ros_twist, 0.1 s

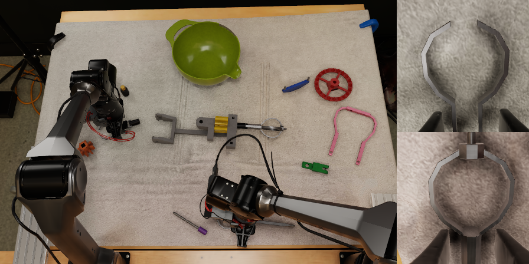R 116 -27 17, 0 1 -100, 99 -13 0, 32. L 374 292 18, 2 -5 -100, 97 26 0, 38. Camera -33 17 968, 37 6 -93, 0 -100 -7

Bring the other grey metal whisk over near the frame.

right_twist: {linear: {x: 0.000, y: 0.000, z: 0.000}, angular: {x: 0.00, y: 0.00, z: 0.00}}
right_gripper: {position: 0.032}
left_twist: {linear: {x: -0.004, y: 0.000, z: 0.003}, angular: {x: 0.00, y: 0.00, z: 0.00}}
left_gripper: {position: 0.039}
